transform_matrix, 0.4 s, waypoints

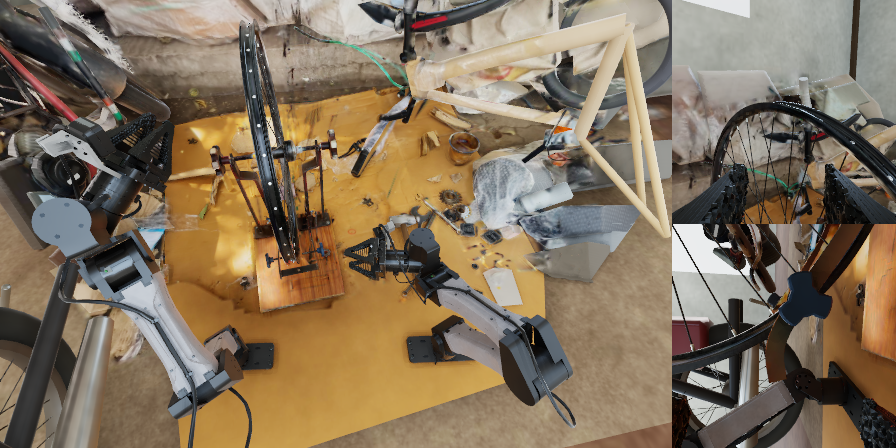R 192 -39 210, 16 98 -13, 4 -14 -99, 85. L 228 266 634, 81 -50 32, -52 -85 0, 40. Camera -172 -4 958, 54 0 -84, -4 -100 -2
right matrix: 0.987 0.040 0.157 0.192 -0.151 -0.135 0.979 -0.039 0.060 -0.990 -0.127 0.210; gripper: 0.085
left matrix: -0.276 -0.525 0.805 0.228 0.171 -0.851 -0.496 0.266 0.946 0.000 0.325 0.634; gripper: 0.040

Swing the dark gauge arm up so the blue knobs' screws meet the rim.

done
